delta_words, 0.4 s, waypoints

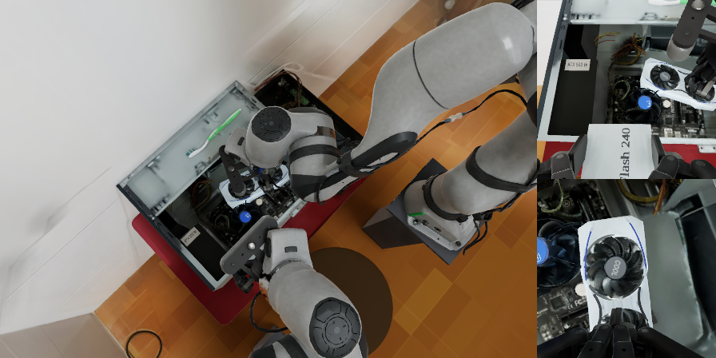R -28 896 242, -10 99 -1, -36 -3 93, 0. L -34 747 39, -33 88 33, 70 -1 72, 69. Camera 997, 0 97 26, 100 0 0

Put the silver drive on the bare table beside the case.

R right 2 up 5 near 2 tipaway 1 ccw 6 tipright 1 close 1 L right 62 down 22 near 14 cw 1 tipleft 1 close 41
